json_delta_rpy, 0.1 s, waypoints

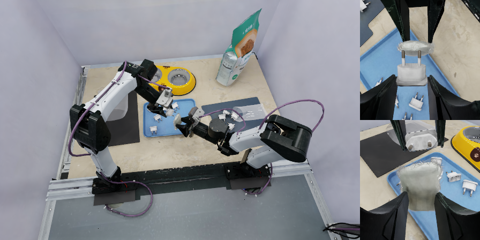R 214 -10 144, 59 81 -1, 81 -59 1, 34. L 247 34 195, -35 -67 -65, -79 58 -17, 38. Camera -190 12 889, 49 -3 -87, -10 -99 -2

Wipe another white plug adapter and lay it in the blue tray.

{"right": {"position": {"x": 0.2, "y": 0.1, "z": 0.6}, "rotation": {"roll": 0.2, "pitch": 0.3, "yaw": -0.2}, "grip": 0.00}, "left": {"position": {"x": -0.3, "y": -0.7, "z": 2.6}, "rotation": {"roll": -0.3, "pitch": -0.5, "yaw": 0.0}, "grip": 0.00}}
